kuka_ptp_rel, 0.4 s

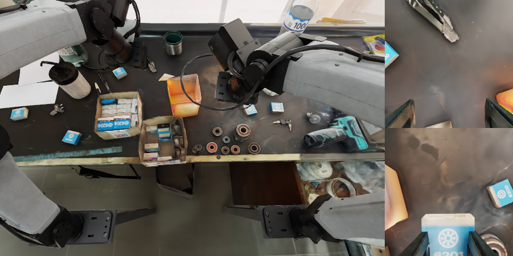R joints 36 96 75 -48 18 43, 340 -127 145, 45 -5 -89, -17 -99 -3, 34. L joints -19 115 97 -46 -3 -10, 466 162 134, 43 -9 -90, -14 -99 3, 63. Camera 52 -2 548, 41 -3 -91, -2 -100 2

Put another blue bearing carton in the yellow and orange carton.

R: PTP_REL {A1 2.56, A2 7.58, A3 10.72, A4 -2.72, A5 -1.03, A6 -2.41}
R: GRIP(31.0)
L: PTP_REL {A1 1.22, A2 1.73, A3 1.41, A4 -0.42, A5 -2.29, A6 -6.03}
L: GRIP(62.3)
